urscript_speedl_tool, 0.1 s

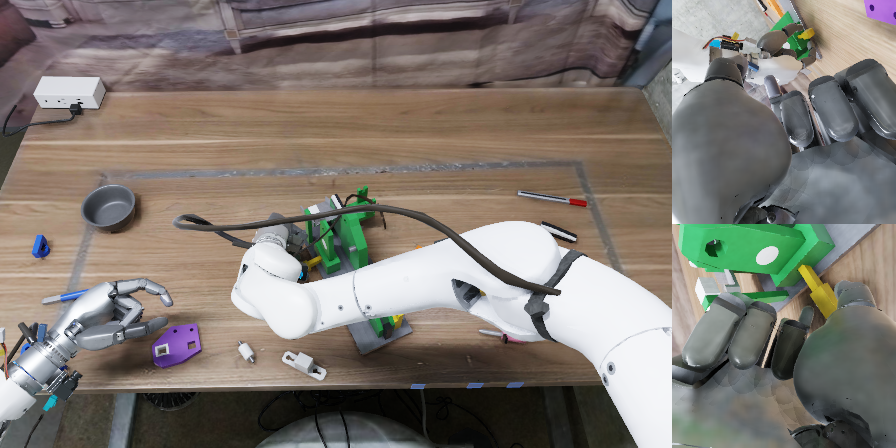R -66 850 493, 59 78 20, 39 -6 -92, 30, tips -43 -141 236, -41 -182 236, -14 -141 137, 7 -140 130, 21 -146 122. L -262 738 346, 98 21 -5, -1 26 97, 25, tips -58 153 218, -58 185 218, -25 149 131, -6 151 126, 10 156 118. Camera 877, 0 82 57, 100 0 0

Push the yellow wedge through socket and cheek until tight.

speedl(in_tool([0.031, 0.010, -0.115, 0.00, 0.00, 0.00]), a=5) # right
rq_move(166) # right
set_thumb([0.000, 0.000, 0.000]) # right
set_index([0.000, 0.000, 0.000]) # right
set_middle([0.000, 0.000, 0.000]) # right
set_ring([0.000, 0.000, 0.000]) # right
set_little([0.000, 0.000, 0.000]) # right
speedl(in_tool([0.000, 0.000, 0.000, 0.00, 0.00, 0.00]), a=5) # left
rq_move(185) # left
set_thumb([0.000, 0.000, 0.000]) # left
set_index([0.000, 0.000, 0.000]) # left
set_middle([0.000, 0.000, 0.000]) # left
set_ring([0.000, 0.000, 0.000]) # left
set_little([0.000, 0.000, 0.000]) # left
